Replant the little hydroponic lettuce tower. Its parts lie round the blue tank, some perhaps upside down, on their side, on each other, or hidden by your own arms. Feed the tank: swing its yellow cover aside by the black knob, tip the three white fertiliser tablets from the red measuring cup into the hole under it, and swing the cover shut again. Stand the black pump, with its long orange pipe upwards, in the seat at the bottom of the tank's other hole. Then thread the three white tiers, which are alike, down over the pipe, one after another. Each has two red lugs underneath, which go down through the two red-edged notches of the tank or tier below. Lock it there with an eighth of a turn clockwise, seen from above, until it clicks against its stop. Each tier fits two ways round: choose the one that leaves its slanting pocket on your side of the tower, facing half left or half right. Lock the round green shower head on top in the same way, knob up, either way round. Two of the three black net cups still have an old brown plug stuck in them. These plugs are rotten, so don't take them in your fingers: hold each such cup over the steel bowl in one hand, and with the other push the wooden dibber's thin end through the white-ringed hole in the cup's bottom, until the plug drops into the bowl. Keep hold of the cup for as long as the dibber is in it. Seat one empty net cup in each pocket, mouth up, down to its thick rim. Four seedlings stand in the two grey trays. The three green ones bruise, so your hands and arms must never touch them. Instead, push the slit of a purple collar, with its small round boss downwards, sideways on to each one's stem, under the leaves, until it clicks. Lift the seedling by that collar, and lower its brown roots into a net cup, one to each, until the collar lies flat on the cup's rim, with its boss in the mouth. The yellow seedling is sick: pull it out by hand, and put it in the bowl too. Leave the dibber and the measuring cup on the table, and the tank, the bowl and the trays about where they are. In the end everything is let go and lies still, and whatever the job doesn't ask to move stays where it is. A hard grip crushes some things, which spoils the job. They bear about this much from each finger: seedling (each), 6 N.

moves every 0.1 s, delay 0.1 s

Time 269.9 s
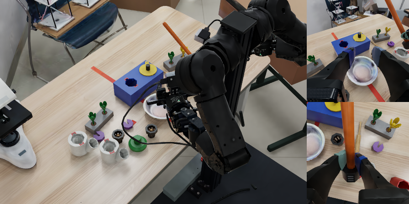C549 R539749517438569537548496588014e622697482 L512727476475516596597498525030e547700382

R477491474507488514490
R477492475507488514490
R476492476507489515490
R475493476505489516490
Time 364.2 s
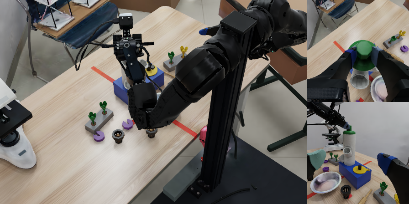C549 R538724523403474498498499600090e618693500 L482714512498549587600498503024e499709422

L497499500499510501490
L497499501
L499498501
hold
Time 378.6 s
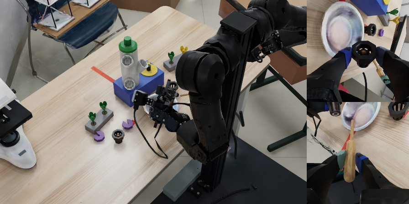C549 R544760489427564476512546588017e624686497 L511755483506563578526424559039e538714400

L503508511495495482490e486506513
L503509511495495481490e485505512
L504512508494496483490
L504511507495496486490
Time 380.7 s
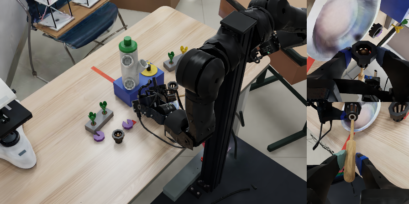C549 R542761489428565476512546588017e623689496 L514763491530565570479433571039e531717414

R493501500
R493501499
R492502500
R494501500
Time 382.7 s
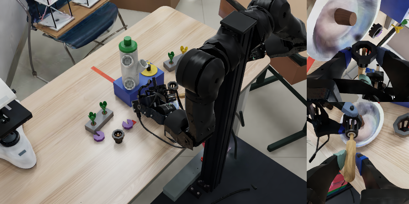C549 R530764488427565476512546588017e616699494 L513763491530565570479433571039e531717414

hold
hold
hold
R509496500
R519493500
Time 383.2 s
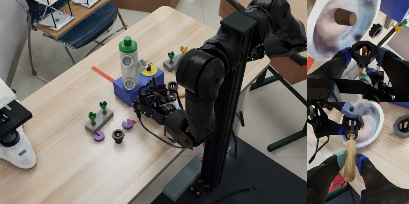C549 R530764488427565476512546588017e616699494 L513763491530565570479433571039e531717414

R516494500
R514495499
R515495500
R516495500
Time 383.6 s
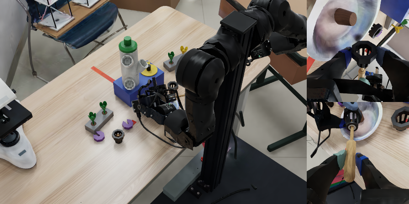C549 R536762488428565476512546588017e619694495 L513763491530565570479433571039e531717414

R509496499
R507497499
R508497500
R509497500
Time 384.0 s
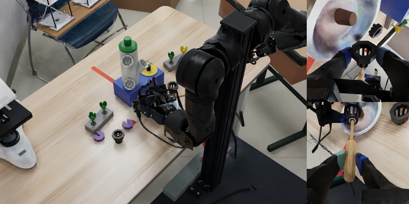C549 R540761488428565476512546588017e622691496 L513763491530565570479433571039e531717414

R508496499
R507496499
R507496499
R505497499
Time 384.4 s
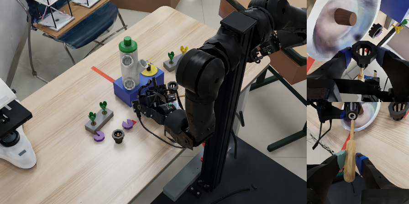C549 R544760489428565476512545588017e624688496 L513763491530565570479433571039e531717414

R502497499
R500497499
R499497500
R500498499
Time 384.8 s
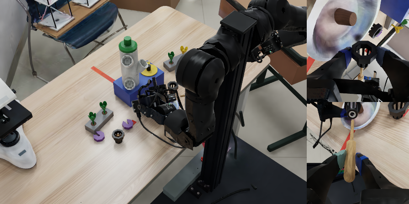C549 R545760489428565476512545588017e624687497 L513763491530565570479433571039e531717414

hold
hold
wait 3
L494489499503498508490
L488478498506497515490
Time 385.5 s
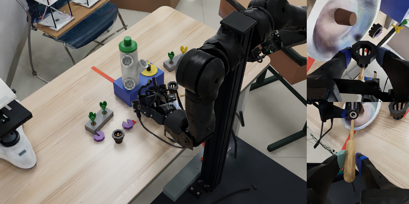C549 R545760488428565476512546588017e624686497 L513763491528565571479432570039e532717414

L487471499507497518490
L487470499507497519490
L488470500508496519490
L488472499508496518490
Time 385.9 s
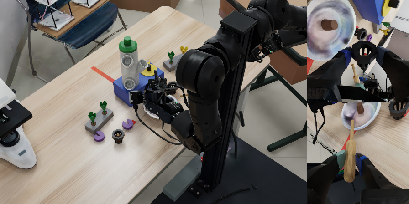C549 R545760488428565476512546588017e624686497 L508752491509562578493422563039e536716409

L489473500508497518490
L488474500507497518490e500496483
L489476499507497518490e497496482
L489478499507497518490
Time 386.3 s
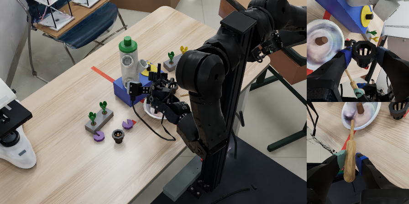C549 R545760488428565476512546588017e624686497 L503742491490554584510417554039e539715404

L490479500507497517490
L489480499507497518490
L489481499508497518490e497496488
L489482499507497517490e495497489
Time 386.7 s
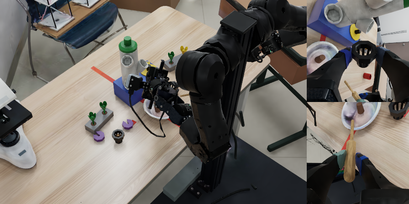C549 R545760488428565476512546588017e624686497 L498733490474540588528416546039e540713400

L490482499506497517490
L490482500507497518490
L490483499507497518490
L490484499507497517490
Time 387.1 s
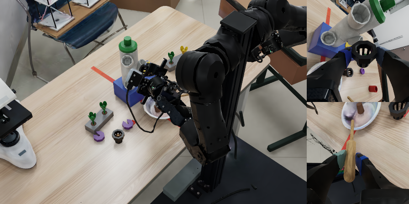C549 R545760488428565476512546588017e624686497 L494725490461522590547421540039e539712397

L489485499506497517490
L488484500506497518490
L488484500507497518490
L487485499507496518490
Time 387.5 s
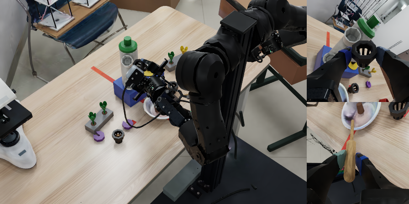C549 R545760488428565476512546588017e624686497 L489719490454502589563431535039e538713397

L487489499507496517490
L488490500507497517490e486504504
L488492500506497518490e484504505
L489492501506497518490
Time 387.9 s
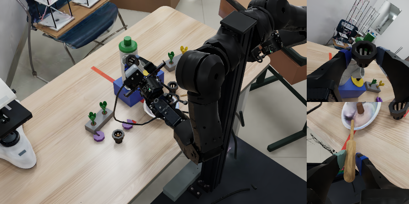C549 R545760488428565476512546588017e624686497 L484714489450481585577445533039e534714399

L489493501506497517490
L489494501506497517490
L493500504504498511490
L498506507502500505490
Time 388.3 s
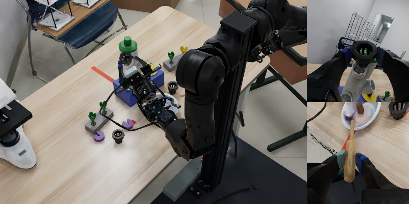C549 R545760488428565476512546588017e624686497 L480711489453462580586461532039e529715403

L502507508
L501506507501500502490
L501505506
L501505507500501502490
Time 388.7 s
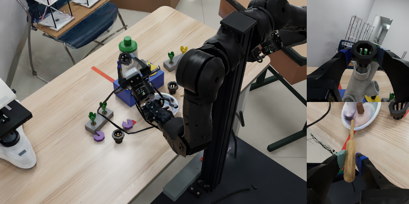C549 R545760488428565476512546588017e624686497 L479713491454459579587464532039e528716406

L501504506
L501501504
L502500502
hold
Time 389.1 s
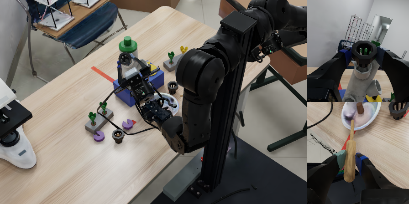C549 R545760488428565476512546588017e624686497 L479715493455459579588465532039e527717408

hold
hold
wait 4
L500502501502499500490
L499504503503499501490
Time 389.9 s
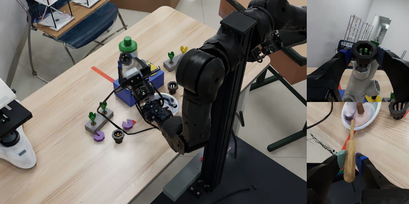C549 R545760488428565476512546588017e624686497 L480715493455458579588465532039e527717408

L500506504
L499505504
L500505504
L500505504
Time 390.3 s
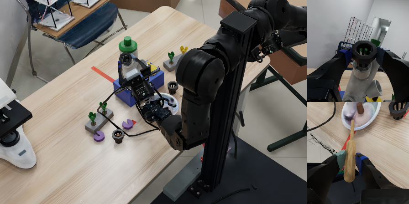C549 R545760488428565476512546588017e624686497 L480716494455456578588465531039e526717411

L501506504
L501506505e492500502
L500505504e491499501
L500505504
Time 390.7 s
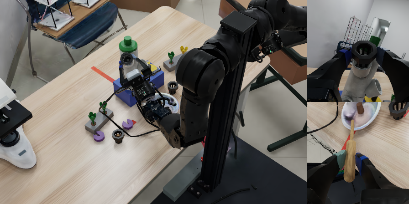C549 R545760488428565476512546588017e624686497 L480718496455456578588464530039e525717413

L499505503
L499505503
L499505503
L500505504
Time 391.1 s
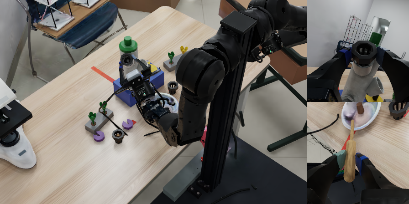C549 R545760488428565476512546588017e624686497 L480720497455456578588465531039e523717414

L500505504
L500505504
L499503502e493499501
Le494499499
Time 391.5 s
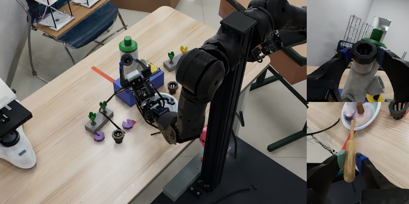C549 R545760488428565476512546588017e624686497 L480722499455456578588464531039e523717416

hold
hold
hold
L500501500499500500514
L500501500499500500513
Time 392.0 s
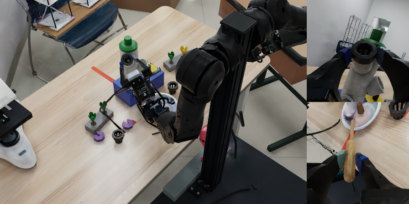C549 R545760488428565476512546588017e624686497 L480722499455456578588464531040e521717416

L500501500499500500512
hold
hold
hold
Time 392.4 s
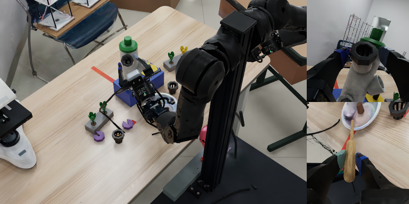C549 R545760488428565476512546588017e624686497 L480722499455456578588465531051e521717416

hold
L504500492
L508500486501500500500
L508502486
L507502488
L506500490
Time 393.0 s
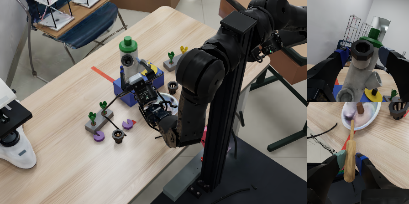C549 R545760488428565476512546588017e624686497 L483722495455456578588465531051e523717412

L506501490
L505501492
L504501492
L504501493
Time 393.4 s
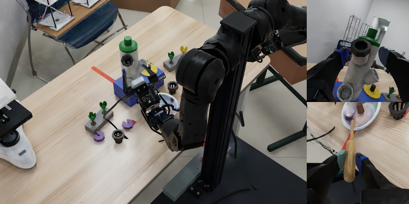C549 R545760488428565476512546588017e624686497 L484722492455456578588464531051e524717409

L504501493
L504501494
L503500496
L501499498
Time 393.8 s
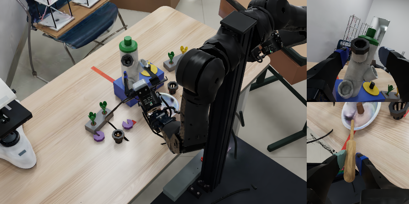C549 R545760488428565476512546588017e624686497 L486723489455456578588464531051e525716407

L501500499
hold
hold
L498510488492499499500
L495520477485499498500
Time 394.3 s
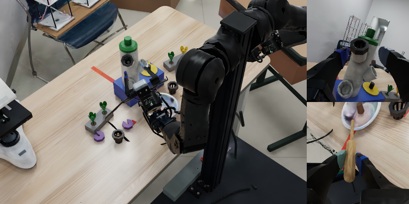C549 R545760488428565476512546588017e624686497 L486723489456457579588465531051e525716406

L495516480488499498500
L496514481488499498507
L497518477485500497507
L496514480489500498500
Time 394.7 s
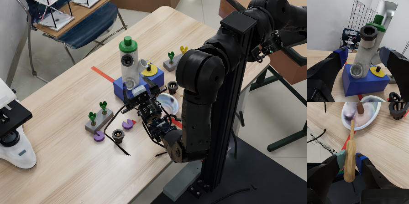C549 R545760488428565476512546588017e624686497 L485730481454474585587469538056e526713397

L496514480489500499500
L496518477485499498500
L496515480488499499500
L498513482488500498500
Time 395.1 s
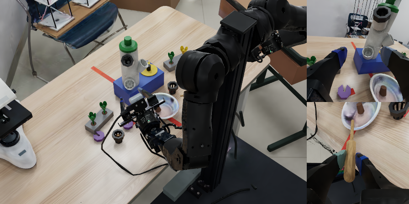C549 R545760488428565476512546588017e624686497 L483737472454492588587476543058e525708388

L496518477484500498500
L496514480489499499500
L497514481489499498500
L497519476484499497500
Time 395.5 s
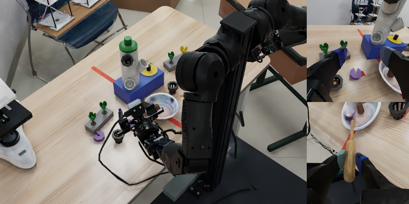C549 R545760488428565476512546588017e624686497 L482743465454508588586482547058e524704383

L497514481488500499500
L496513482489500499500
L496519476485500498500
L496515480488499498500
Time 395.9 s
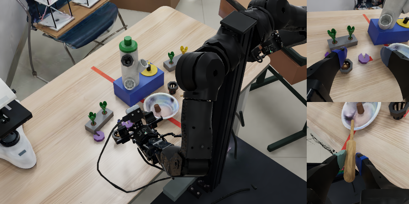C549 R545760488428565476512546588017e624686497 L481750457454526585586489550058e523700379

L497513483490499498500
L497514483488499498500
L496515480487499499500
L496512492493500499500
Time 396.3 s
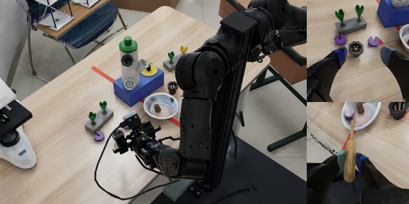C549 R545760488428565476512546588017e624686497 L480756449454541578585496552058e522697376

L496512501497500499500
L494512504498500500500
L497511504
L498509503498501499500
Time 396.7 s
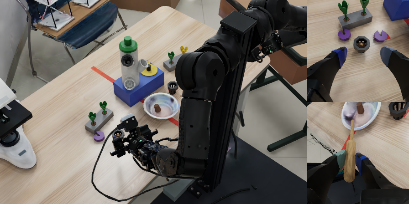C549 R545760488428565476512546588017e624686497 L477760448453545576585499553058e521698377

L498508503
L498507504
L498508503499500500500
L499507503
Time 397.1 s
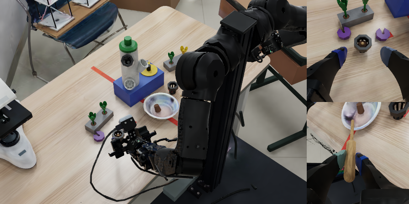C549 R545760488428565476512546588017e624686497 L476763449454547575585500552058e520700379

L499504502
hold
hold
hold
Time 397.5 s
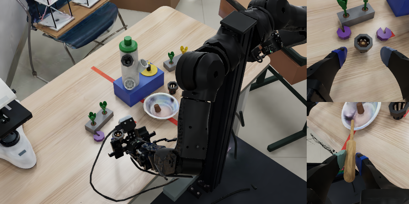C549 R545760488428565476512546588017e624686497 L476764450454548575585500552058e520701380

L498507507
L495511511
L494511512
L494510509
L496508507
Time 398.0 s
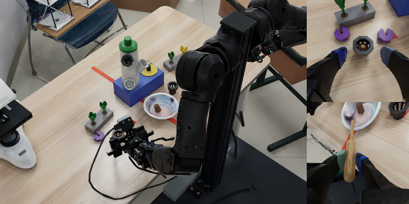C549 R545760488428565476512546588017e624686497 L474768453454548575585500552058e519704384

L497507505
L497506505
L498505505
L498504505
